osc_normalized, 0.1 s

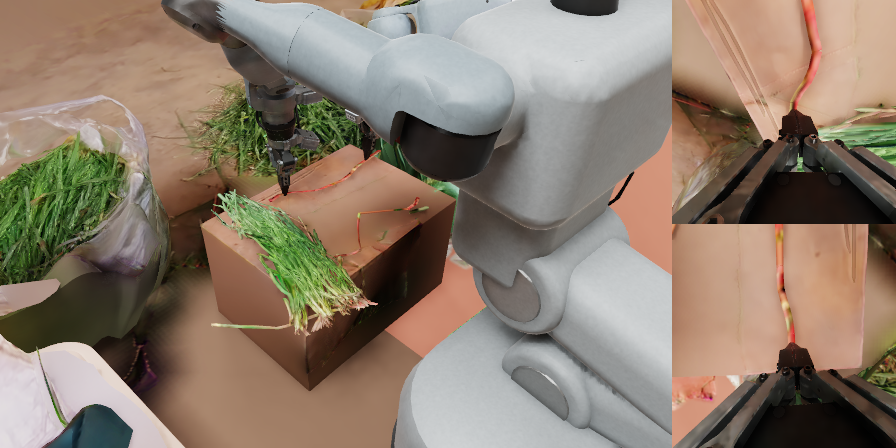R 500 -138 283, -2 20 -98, 99 11 0, 1. L 513 92 284, -1 0 -100, -97 25 1, 1. Camera -327 644 1048, 58 -49 -65, -64 -77 0

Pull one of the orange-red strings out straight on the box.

[0.006, -0.010, -0.001, -0.006, 0.006, -0.027, 1.00, 0.009, 0.008, -0.001, 0.000, 0.000, 0.000, 1.00]
